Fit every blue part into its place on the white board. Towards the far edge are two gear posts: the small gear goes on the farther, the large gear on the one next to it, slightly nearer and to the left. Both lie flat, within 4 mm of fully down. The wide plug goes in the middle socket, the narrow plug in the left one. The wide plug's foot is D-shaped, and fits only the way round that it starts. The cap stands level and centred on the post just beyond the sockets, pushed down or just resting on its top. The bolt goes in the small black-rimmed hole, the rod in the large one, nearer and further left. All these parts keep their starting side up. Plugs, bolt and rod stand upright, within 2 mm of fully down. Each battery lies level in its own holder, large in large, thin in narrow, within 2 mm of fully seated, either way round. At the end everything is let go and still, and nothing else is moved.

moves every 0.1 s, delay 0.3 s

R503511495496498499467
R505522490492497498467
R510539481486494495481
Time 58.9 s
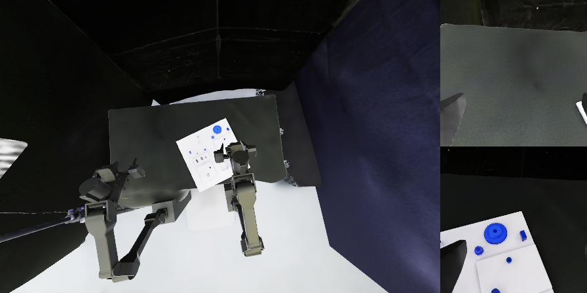C585 R517662271490565575599499514086 L391660250486563576599501517086

R512550475483492494500
R515558472480491493500
R514558472480491493500
R514558472480491493500
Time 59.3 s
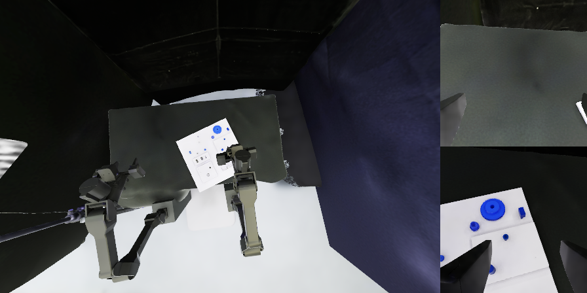C585 R520673265489575565598498520052 L391660250486563576599501517086

R515557472480491493500
R511545478481491494500
R508534484482492494500
R507530488489495496500
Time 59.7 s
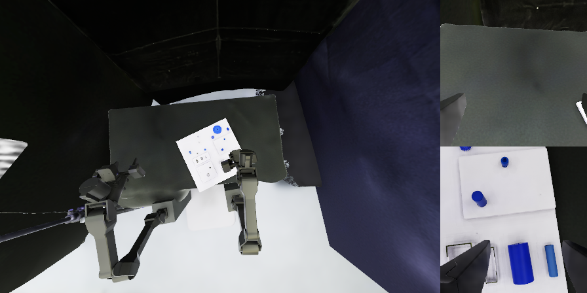C585 R526696253489591540594497533052 L391660250486563576599501517086

R507531490495498498500
R504526494
R501519499
R500509501
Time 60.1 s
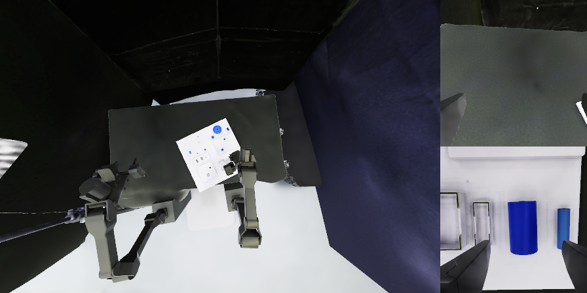C585 R529710246492598519591499542052 L391660250486563576599501517086

R500503500
hold
hold
hold
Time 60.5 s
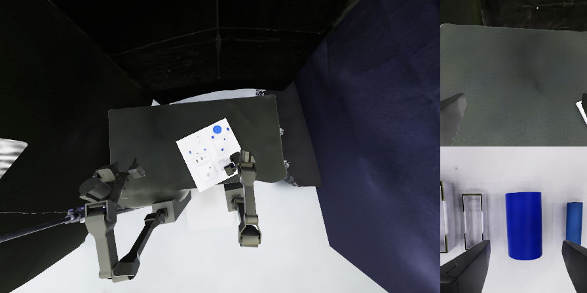C585 R530717245492598519591499542052 L391660250486563576599501517086

hold
R498507503500498500500
R498515505500496500500
R498518505500496500500
R499516505
R499513503
R499512503
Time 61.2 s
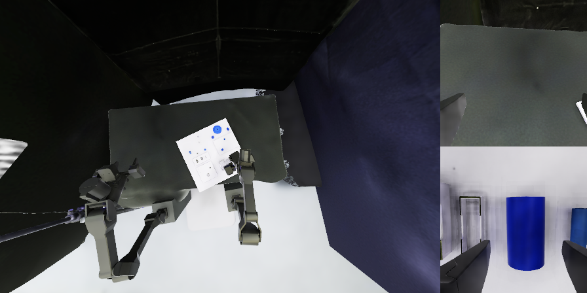C585 R529720246491598518589499545052 L391660250486563576599501517086

R499507501500500500460
R500502501500500500460
R500500500499500500463
R500500500500500500473
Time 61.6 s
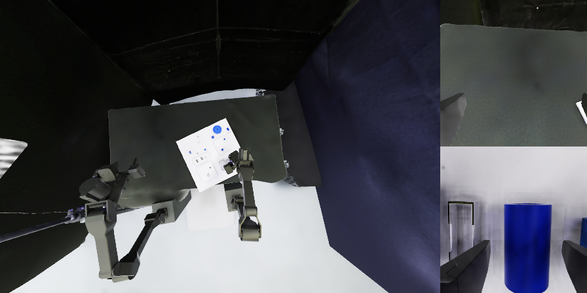C585 R529725247491598519588499547045 L391660250486563576599501517086

R500500500500500500473
R500500500500500500473
hold
hold
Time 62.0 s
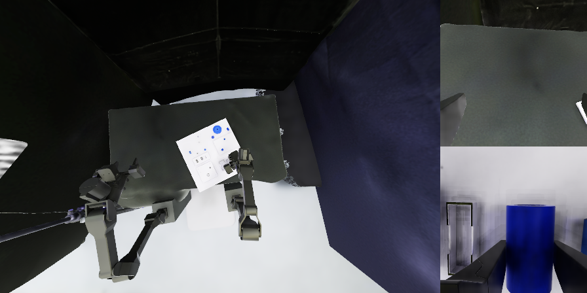C585 R529726247491598518588499547028 L391660250486563576599501517086

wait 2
R498490499
R497481499
R489476496
R480478491
R467486486500502501490
R458494483
R461502484
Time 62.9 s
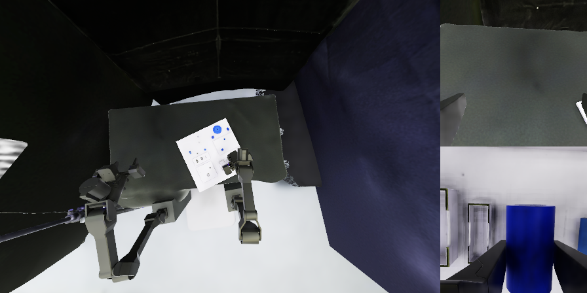C585 R526719246491598518588500547028 L391660250486563576599501517086

R468505487500502500490
R482508492
R491509496
R498506499
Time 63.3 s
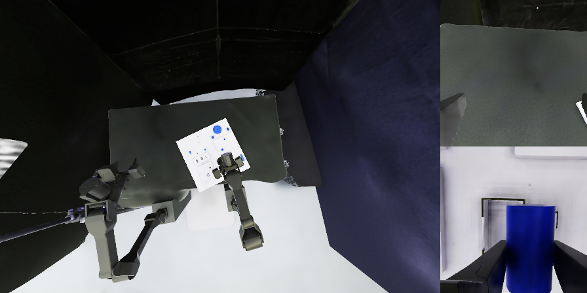C585 R511717240491598518589500545028 L391660250486563576599501517086

R499502500
hold
hold
R501502500
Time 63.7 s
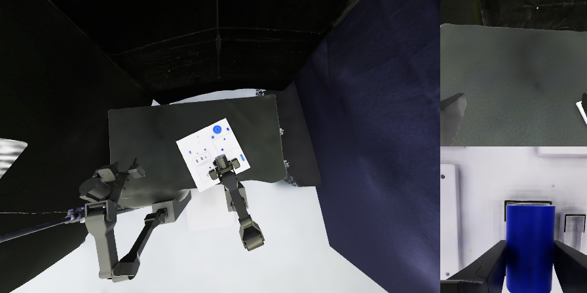C585 R507719239492598519590499544028 L391660250486563576599501517086

R501504500
R500504500
R500503500
R500504500
R501504499
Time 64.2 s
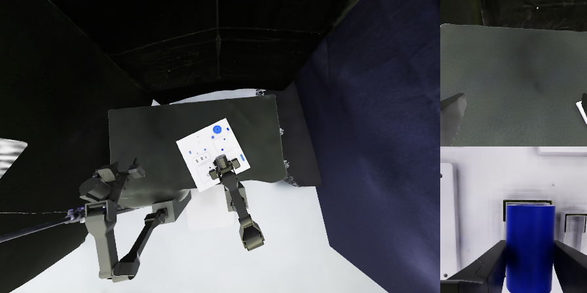C585 R507720239492598519590499544028 L391660250486563576599501517086

R500503500
R500504500
R500503500
R500503500
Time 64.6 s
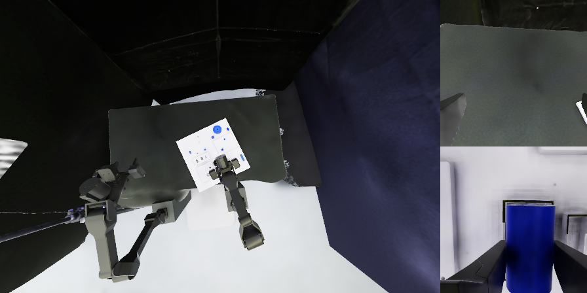C585 R507722239492598519590499544028 L391660250486563576599501517086

R501504500
R501503500
R500503499
R500504499
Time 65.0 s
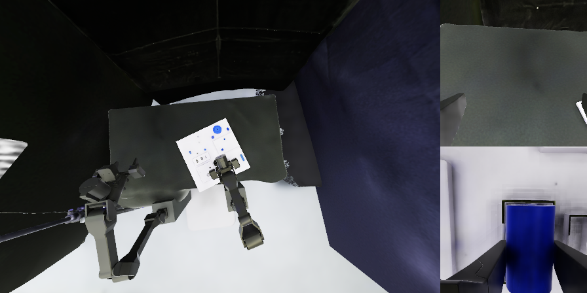C585 R507723239492598519590499544028 L391660250486563576599501517086

R500504500
hold
hold
hold
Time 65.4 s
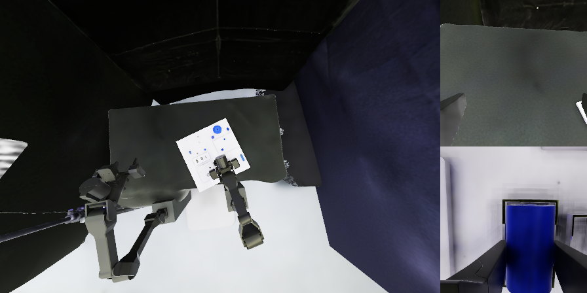C585 R507724239492598519590499544028 L391660250486563576599501517086

hold
R501501499499500500516
R501501499499500500516
R500500500500500500516
hold
R498500499
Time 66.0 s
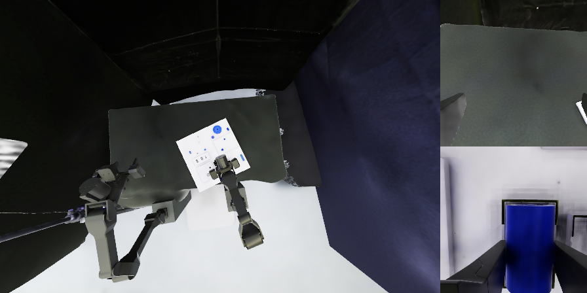C585 R508724239492598519590499543035 L391660250486563576599501517086

hold
R499491499
R499481499
R501476501
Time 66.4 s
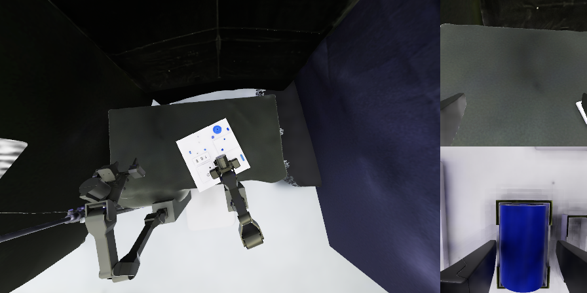C585 R508724239493598519590498543043 L391660250486563576599501517086

R502478501
R515484504503500500492
R526488507504500501492
R542493511505500501500
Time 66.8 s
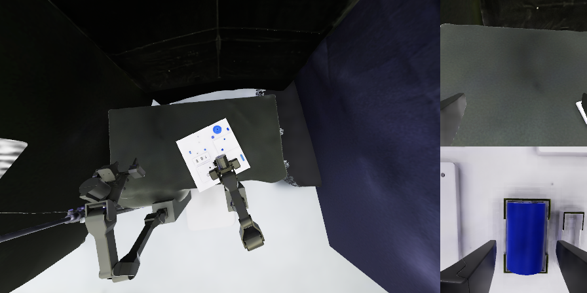C585 R508718239492598518590500544043 L391660250486563576599501517086

R552496514505501502500
R556499515506501502500
R554500515507500502500
R543506514505500501500
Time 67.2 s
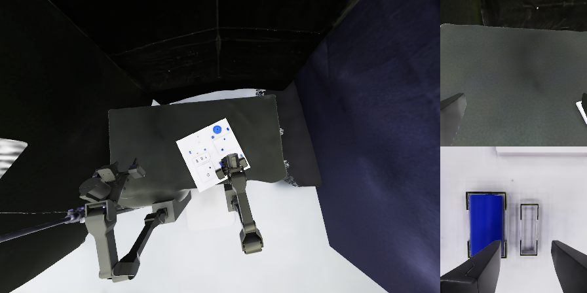C585 R520714242490597522590500543036 L391660250486563576599501517086

R534510512503500500500
R518512509
R508512506
R502507503
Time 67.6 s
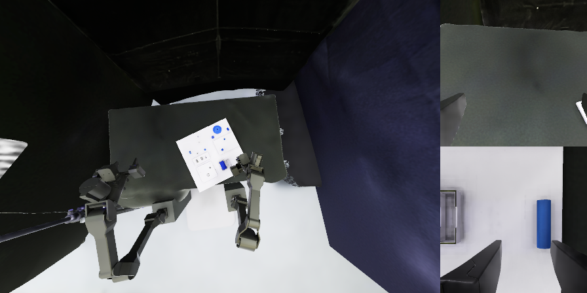C585 R538716246486595529590500543035 L391660250486563576599501517086

R501502501
hold
hold
hold
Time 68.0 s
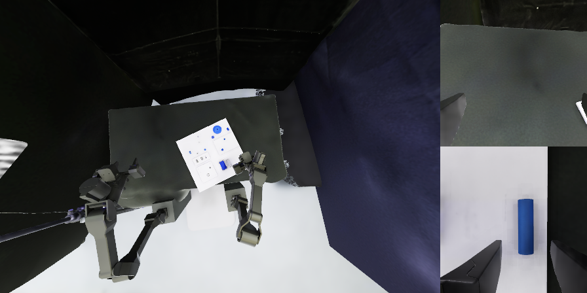C585 R542720248486594530590500543035 L391660250486563576599501517086

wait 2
R500506503
R498513506500499500500
R498516506
R498514506
R498512505
R498511504
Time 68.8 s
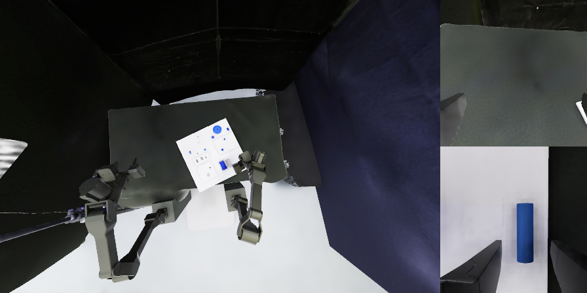C585 R541723250486594530590500544035 L391660250486563576599501517086

R499506502500499500466
R499502501500499500466
R500500500500499500481
R500500500501500500490
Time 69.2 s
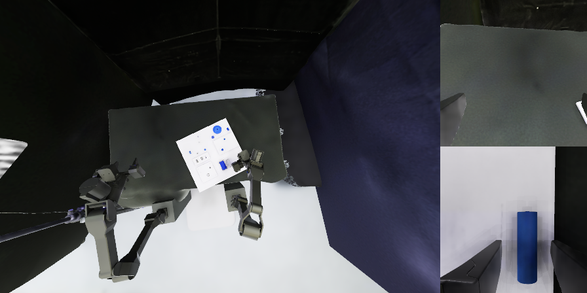C585 R541727251486594530590500544027 L391660250486563576599501517086

R500499500501500500490
R499500500500500500490
hold
hold
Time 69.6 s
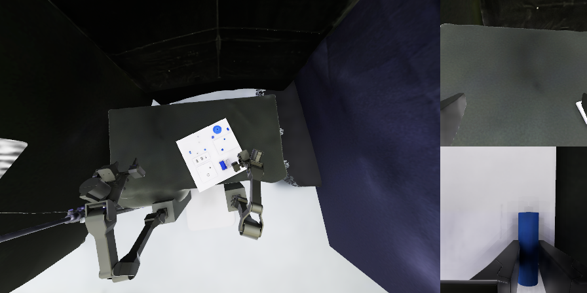C585 R541728251485594530590500544011 L391660250486563576599501517086

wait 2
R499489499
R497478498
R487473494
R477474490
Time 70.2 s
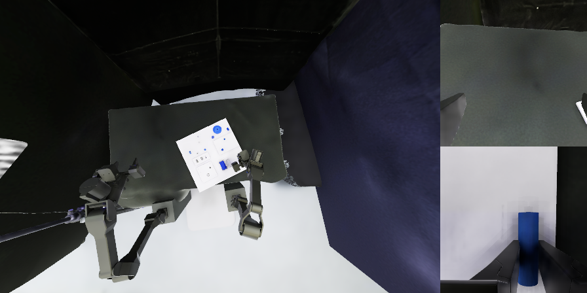C585 R540727252485594530590500544011 L391660250486563576599501517086

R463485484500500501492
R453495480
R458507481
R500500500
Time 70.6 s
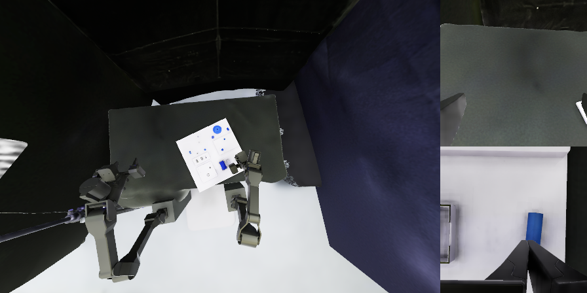C585 R536718250486594530589499545000 L391660250486563576599501517086

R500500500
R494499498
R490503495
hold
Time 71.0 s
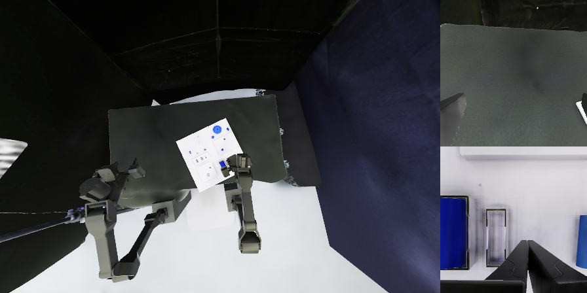C585 R524718245486594531590499544000 L391660250486563576599501517086

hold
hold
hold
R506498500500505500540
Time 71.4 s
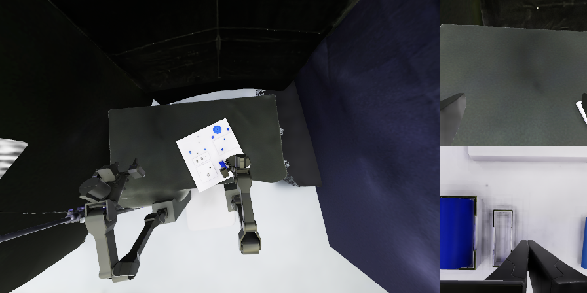C585 R522718244486594530590499544000 L391660250486563576599501517086

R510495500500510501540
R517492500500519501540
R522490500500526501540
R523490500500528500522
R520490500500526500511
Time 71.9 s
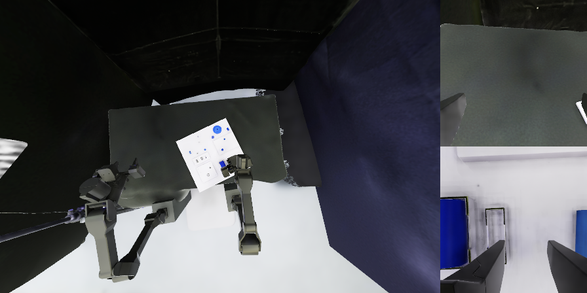C585 R525717244488594532593500536039 L391660250486563576599501517086

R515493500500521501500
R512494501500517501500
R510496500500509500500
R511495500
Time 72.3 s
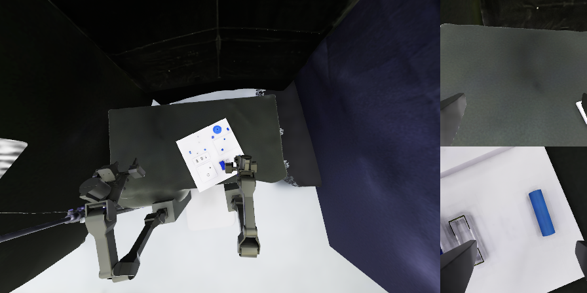C585 R533713244500594533600499504071 L391660250486563576599501517086

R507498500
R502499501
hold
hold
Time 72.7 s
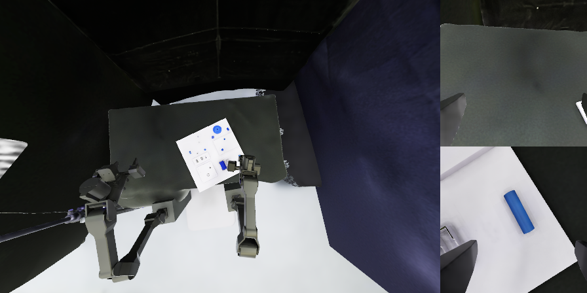C585 R538711244505594533599499488070 L391660250486563576599501517086

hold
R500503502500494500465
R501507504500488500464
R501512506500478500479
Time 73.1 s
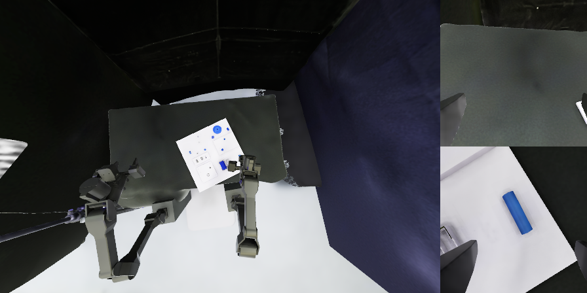C585 R538711244505594533599499489070 L391660250486563576599501517086

R502515507500472499500
R501513506500474499506
R501510505500479499500
R500508504500487500500
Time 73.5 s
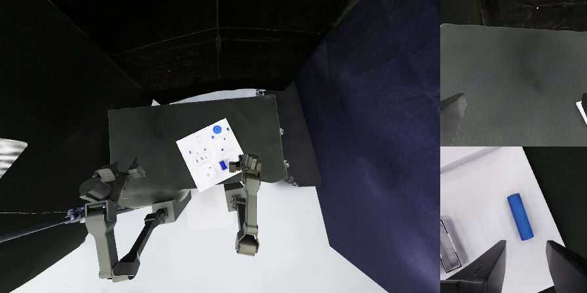C585 R538714246497594534600500509033 L391660250486563576599501517086

R501508505500493500500
R501505503
R500502501
hold
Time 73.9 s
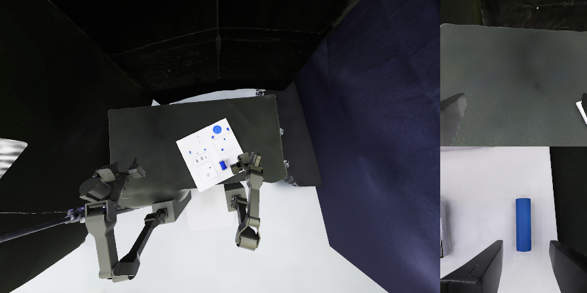C585 R539719248489594532594500535033 L391660250486563576599501517086

hold
R499508502
R498515505
R498516506
R498514505
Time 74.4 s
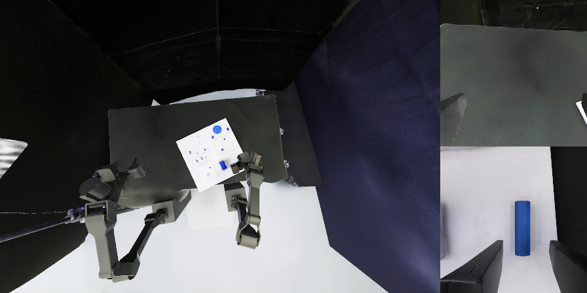C585 R539720248488594532593500536033 L391660250486563576599501517086

R498513504
R498511504
R499506502500500500467
R500502500500500500467
